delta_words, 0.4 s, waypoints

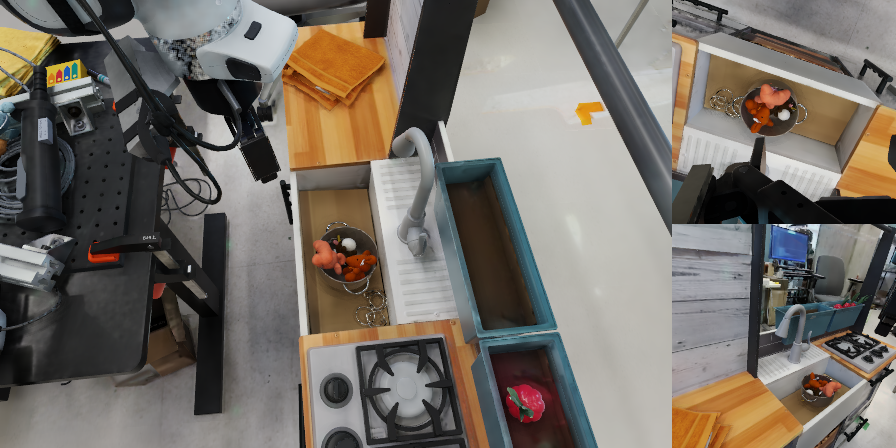R -107 464 338, 10 99 -2, -42 6 91, 88. Camera 701, -1 89 45, 100 1 0

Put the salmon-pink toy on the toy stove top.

R right 61 down 147 near 26 tipnear 1 ccw 2 tipright 1
